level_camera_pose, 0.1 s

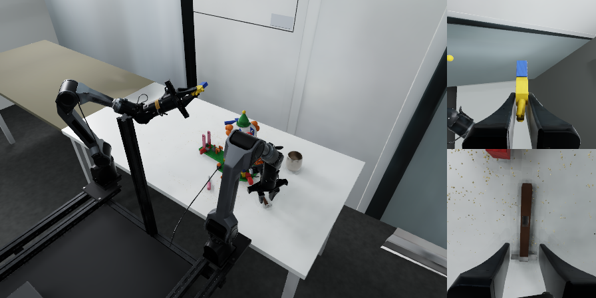R 177 920 811, 0 100 -1, 96 1 28, 36. L -103 539 991, 92 -37 11, -38 -93 3, 13. Camera 948, 0 63 77, 100 -1 0
R544730453500600499596501528036 L474635498592463511462407503013

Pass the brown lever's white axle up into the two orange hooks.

R544732453499600499596501528035 L474635498592463511462407503000
